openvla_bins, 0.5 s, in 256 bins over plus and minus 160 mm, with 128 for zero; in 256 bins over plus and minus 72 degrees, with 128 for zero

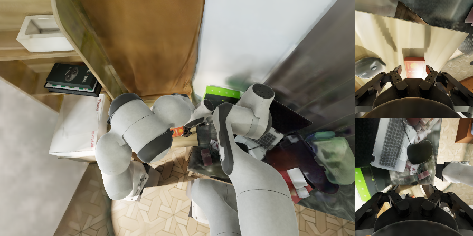R 267 50 813, -3 42 91, -27 87 -41, 85. L 24 77 1076, -42 44 80, 25 90 -36, 73. Camera 1055, 1 -39 -92

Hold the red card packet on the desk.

128 128 128 128 128 128 255 128 128 129 128 128 128 219
